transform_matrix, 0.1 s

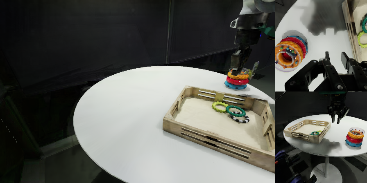R 530 -62 126, -3 0 -100, -12 99 0, 32. Camera 281 573 350, 76 -43 -48, -51 -86 -5
matrix: -0.992 -0.124 -0.027 0.530 -0.124 0.992 -0.001 -0.062 0.027 0.002 -1.000 0.126; gripper: 0.032

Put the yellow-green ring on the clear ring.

matrix: -0.993 -0.116 0.001 0.524 -0.116 0.993 -0.001 -0.027 0.000 -0.001 -1.000 0.117
